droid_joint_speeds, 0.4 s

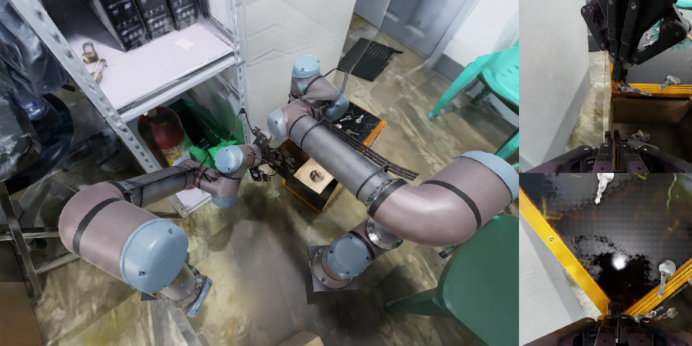R joints -60 -86 -108 -77 90 -65, 456 -201 427, -1 -1 -100, -99 -11 1, 0. L joints -118 -96 -132 3 75 -168, 401 -127 388, 49 -54 -69, -72 -69 3, 4. Camera -144 -40 1262, 46 -2 -89, -5 -100 -1

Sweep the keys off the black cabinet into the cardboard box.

[0.10, 0.21, -0.18, -0.03, 0.00, 0.12, 1.00, 0.00, 0.00, 0.00, 0.00, 0.00, 0.00, 1.00]
